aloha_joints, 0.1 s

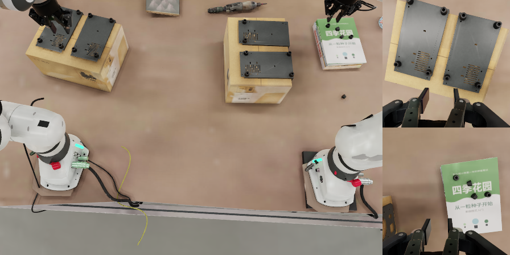R joints 2 10 -1 -119 -1 127 3, 565 -518 197, -3 -2 -100, 0 -100 2, 32. L joints -9 -30 5 -148 3 118 -6, 378 509 294, 0 0 -100, 2 -100 0, 44. Camera -278 22 1205, 33 1 -94, 5 -100 1
[-0.158, -0.516, 0.087, -2.580, 0.057, 2.057, -0.111, 0.51, 0.036, 0.173, -0.022, -2.070, -0.010, 2.213, 0.044, 0.36]

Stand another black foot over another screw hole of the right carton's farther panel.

[-0.158, -0.516, 0.087, -2.580, 0.057, 2.057, -0.111, 0.50, -0.018, 0.235, -0.046, -2.050, 0.023, 2.274, -0.072, 0.37]
